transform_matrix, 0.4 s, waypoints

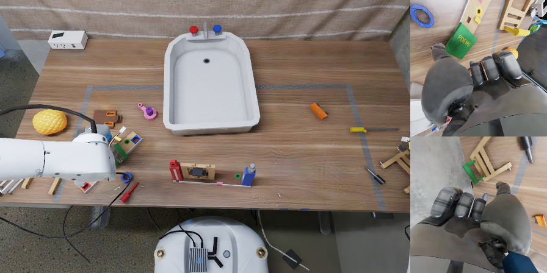R 491 -589 124, -14 -26 -96, -68 73 -9, 34, tips -50 -140 234, -48 -184 234, -20 -142 134, 1 -143 131, 21 -149 123. L 505 317 72, -16 19 -97, 78 62 -1, 79, tips -76 122 220, -77 216 219, -32 149 122, -11 150 120, 9 156 112. Camera 158 9 845, 46 1 -89, -1 -100 -1
right matrix: -0.719 -0.680 -0.145 0.491 -0.636 0.727 -0.258 -0.589 0.281 -0.093 -0.955 0.124; gripper: 0.034; thumb: -0.050 -0.140 0.234; index: -0.048 -0.184 0.234; middle: -0.020 -0.142 0.134; ring: 0.001 -0.143 0.131; little: 0.021 -0.149 0.123
left matrix: -0.598 0.785 -0.163 0.505 0.761 0.620 0.190 0.317 0.251 -0.010 -0.968 0.072; gripper: 0.079; thumb: -0.076 0.122 0.220; index: -0.077 0.216 0.219; middle: -0.032 0.149 0.122; ring: -0.011 0.150 0.120; little: 0.009 0.156 0.112

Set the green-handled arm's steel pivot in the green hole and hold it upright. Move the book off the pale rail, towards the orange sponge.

right matrix: -0.795 -0.575 -0.191 0.509 -0.546 0.817 -0.187 -0.631 0.264 -0.044 -0.964 0.104
left matrix: -0.607 0.779 -0.159 0.507 0.755 0.627 0.190 0.319 0.248 -0.005 -0.969 0.073; gripper: 0.082
